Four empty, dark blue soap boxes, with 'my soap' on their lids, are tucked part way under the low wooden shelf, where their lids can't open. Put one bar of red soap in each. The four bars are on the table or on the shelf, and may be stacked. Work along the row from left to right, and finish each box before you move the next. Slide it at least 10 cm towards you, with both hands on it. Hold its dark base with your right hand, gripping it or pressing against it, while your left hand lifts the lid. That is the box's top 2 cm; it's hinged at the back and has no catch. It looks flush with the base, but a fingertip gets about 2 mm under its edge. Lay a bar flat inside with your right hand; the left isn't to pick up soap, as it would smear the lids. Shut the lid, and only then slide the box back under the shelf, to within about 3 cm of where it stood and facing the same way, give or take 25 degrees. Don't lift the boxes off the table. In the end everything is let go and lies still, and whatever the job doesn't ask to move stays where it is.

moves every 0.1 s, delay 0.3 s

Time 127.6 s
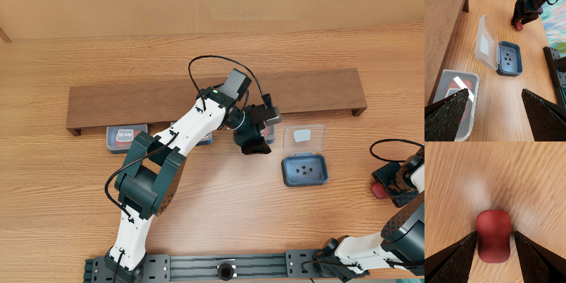C569 R623725299517598508548499412055 L535700326570569482507468406081

R500500500500500500492
R500500500500500500495
R500500500500500500506
R500489500
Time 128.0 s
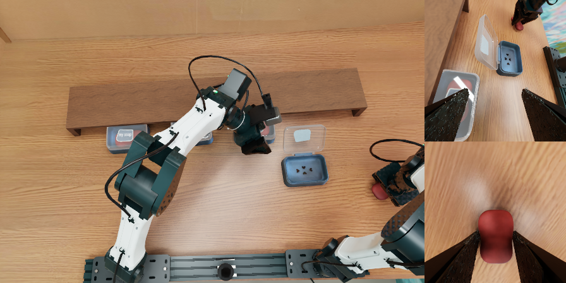C569 R623725299516598508548500412050 L535700326570569482507468406081

R500478500
R502463502
R506450507504500497500
R513455514507500494500
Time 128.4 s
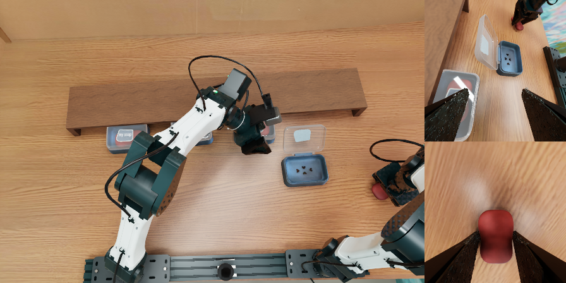C569 R623725298515599507548499412050 L535700326570569482507468406081

R513467515507500493500
R508481510505500496500
R506484508504500497500
R506484508504500496500
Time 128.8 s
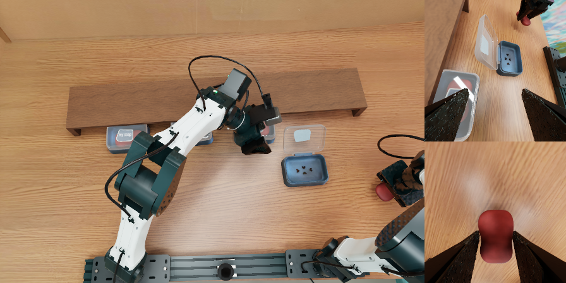C569 R622717297513599505548498412050 L535700326570569482507468406081

R506484509504500496500
R506486508504500497500
R504490506503500498500
R501496503
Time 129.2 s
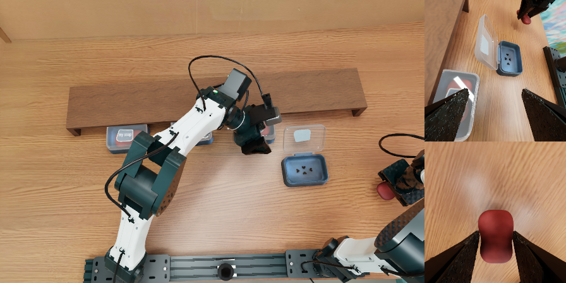C569 R622715297513599505548498412050 L535700326570569482507468406081

hold
hold
hold
R492499502499491500500
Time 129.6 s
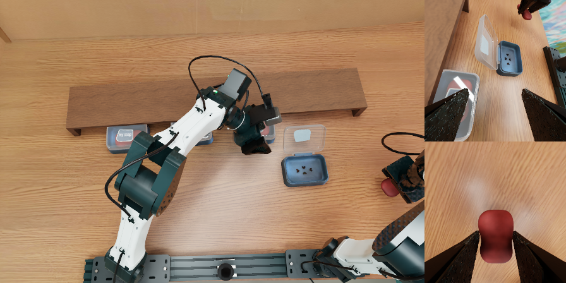C569 R624713299516598508548500412050 L535700326570569482507468406081

R484498504498482501500
R472498506496468501500
R462499509495456502500
R457501508494449503500
R456503506493446503500
R457505504493445503500
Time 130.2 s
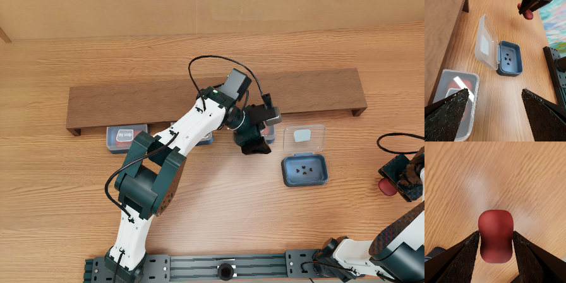C569 R619710300514599509563498422050 L535700326570569482507468406081

R459505504494444503500
R461505503495444503500
R462504503496443503500
R463502504497443503500
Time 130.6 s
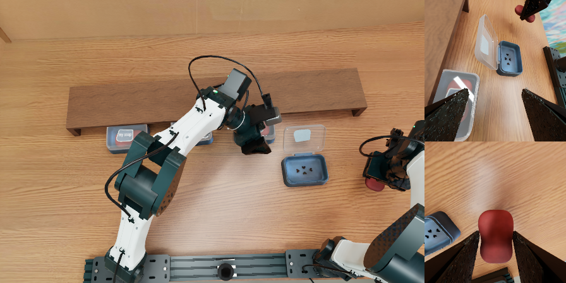C569 R607708303507599510594497465050 L535700326570569482507468406081

R464501505498442504500
R464499507500442504500
R465498509501442504500
R465498509501443505500
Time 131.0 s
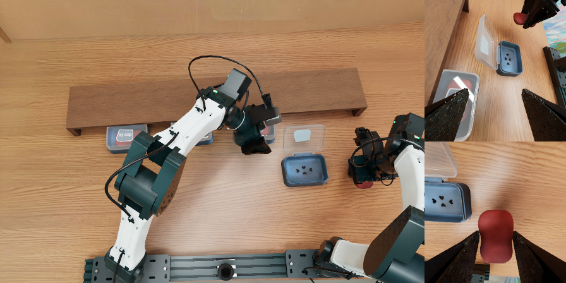C569 R596708304499600507598500520050 L535700326570569482507468406081

R465499509501443505500
R465501508501443506500
R464503507501443507500
R462507507502443507500
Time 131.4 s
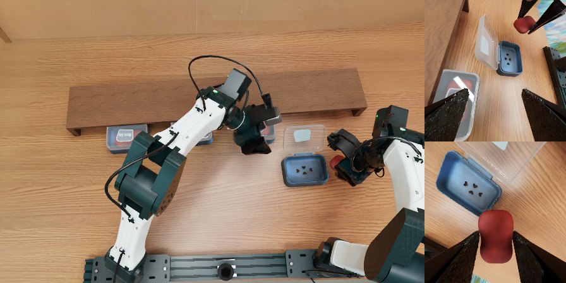C569 R586706306492600505572502569050 L535700326570569482507468406081

R460510507502443507500
R462522505501457506500
R467532505500472505500
R478529500498485504500
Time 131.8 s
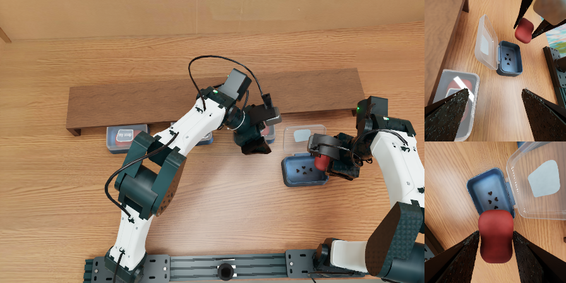C569 R576705309486599502523502597050 L535700326570569482507468406081

R487524489494493503500
R493517487494496503500
R494515489495497502500
R494515489494498502500
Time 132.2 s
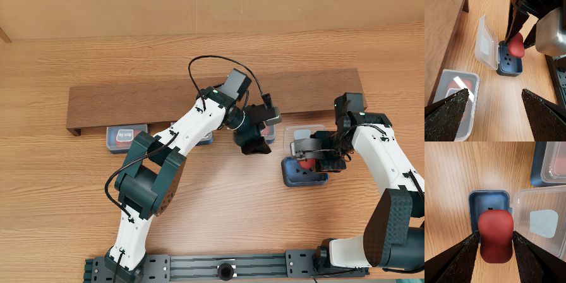C569 R568709312483598501495498600050 L535700326570569482507468406081

R494515489494498502500
R495512491495498502500
R496506495498499501500
R498502498
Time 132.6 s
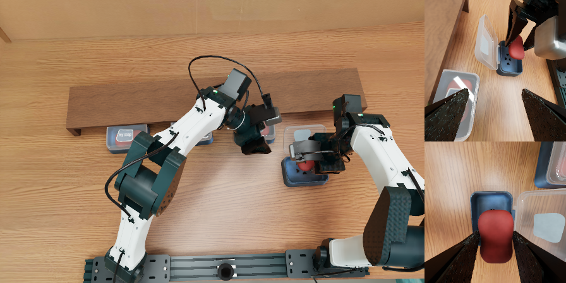C569 R567711311482598499493500600050 L535700326570569482507468406081

hold
hold
hold
hold
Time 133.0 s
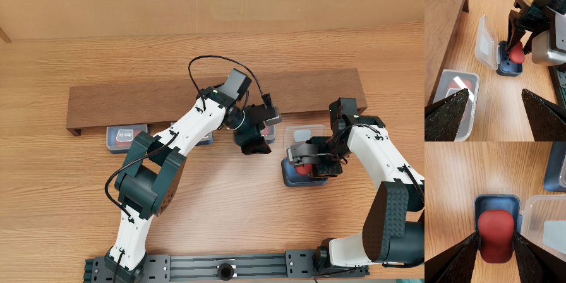C569 R566713309481598495492503600050 L535700326570569482507468406081

R499507499500502500500
R497514497500504500500
R497519496499503500500
R498521496498503500500
R500520498498502500500
R500518497498502500500
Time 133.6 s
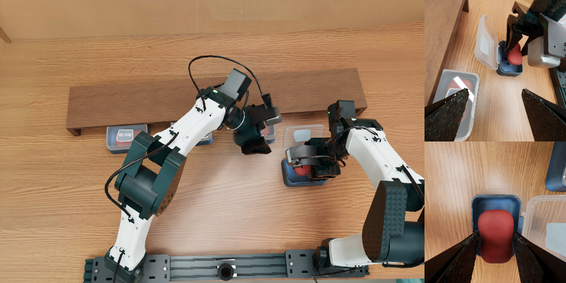C569 R566716309481598497492501600050 L535700326570569482507468406081

R500511498
R500505498
R500503498
R500503498
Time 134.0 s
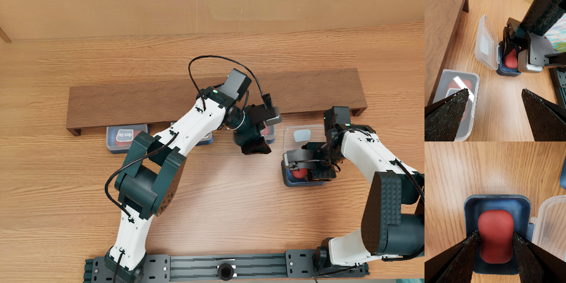C569 R565722309481598497493502600050 L535700326570569482507468406081

R500503498
R500503498
R500503498
R500503498
R500503498
R500501499498500500514
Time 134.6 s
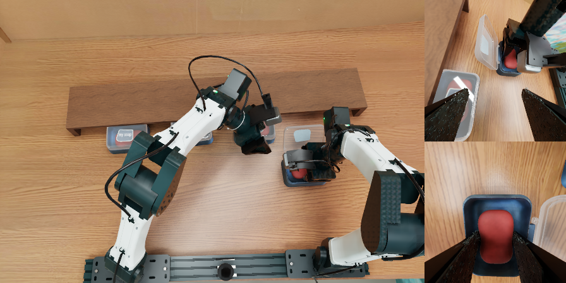C569 R565722309481598497494502600050 L535700326570569482507468406081

R500499500498500500507
R500490503
R500481506
R512462508501504501500 L508502501
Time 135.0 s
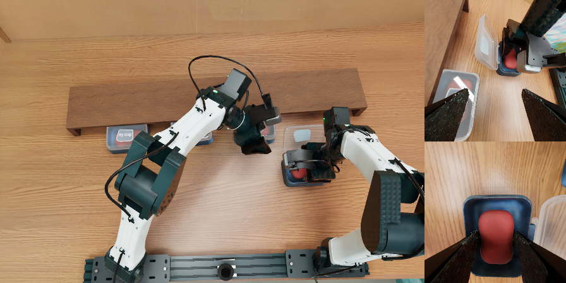C569 R565723309481598497494502600056 L535700326570569482507468406081

R523447513504507502500 L516505502
R530453513507522507495 L528511503
R532465512510535511495 L538515503
R528479505507544515492 L545517501
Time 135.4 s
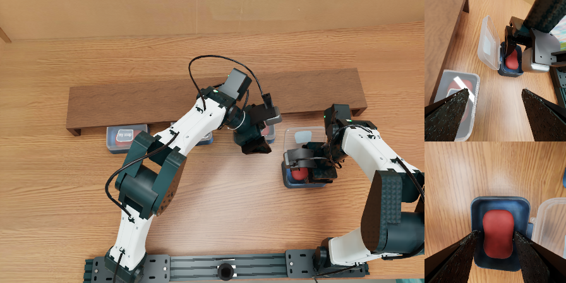C569 R566718307479597490496509600057 L535700327571569482508467406081

R522487499504548518492 L545517501
R518491497503550520492 L531501497504499501491
R518491497503551522492 L517485492509498501491
R519489497504551523492 L508474486514499501486
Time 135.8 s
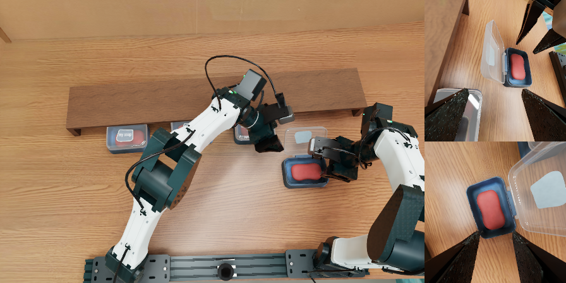C569 R576710308468595505532506595047 L546705329571568481507467406081

R519489498504551525492 L503467479518499502490
R518495498504550526492 L504469472525500501490
R517502498504550526492 L505478466530500501494
R506515499503535520492 L502496460531499504500
